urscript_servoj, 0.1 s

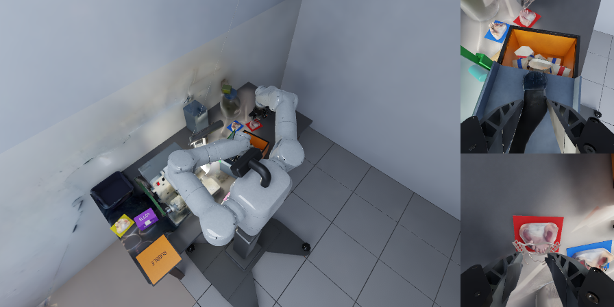R joints -161 40 92 -54 -46 -38 -22, 439 -581 74, 17 -4 -98, 24 97 0, 36. L joints -4 -99 14 -96 -132 36 47, 264 -263 163, 17 -42 -89, -93 -36 -1, 34. Camera -181 348 1260, 38 -41 -83, -72 -69 1
servoj([-2.8101, 0.6980, 1.6015, -0.9357, -0.8063, -0.6639, -0.3858]) # right
rq_move(140) # right
servoj([-0.0622, -1.7289, 0.2426, -1.6826, -2.2993, 0.6288, 0.8129]) # left
rq_move(146) # left

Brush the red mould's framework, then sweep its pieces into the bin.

rq_move(175) # right
servoj([-0.0421, -1.7485, 0.2081, -1.6511, -2.3019, 0.6521, 0.8298]) # left
rq_move(179) # left
